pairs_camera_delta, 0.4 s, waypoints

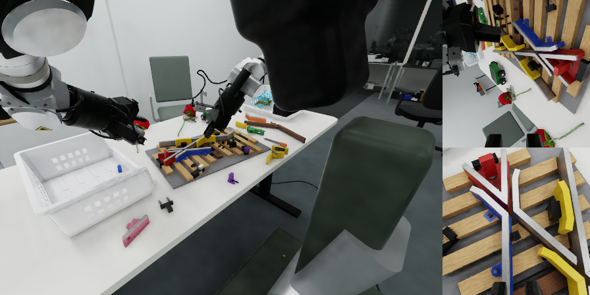R -55 -52 826, -59 76 27, -21 -47 86, 17. L -251 -75 625, 45 9 89, -49 86 16, 21. Camera 447, 0 -88 -48

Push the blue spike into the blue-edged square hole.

R: position x=+12 y=-20 z=+4 rotation rx=+0.1 ry=+0.0 rz=+0.0 grip=-1 | L: position x=-62 y=+41 z=+37 rotation rx=-13.2 ry=-11.1 rz=+21.8 grip=-1
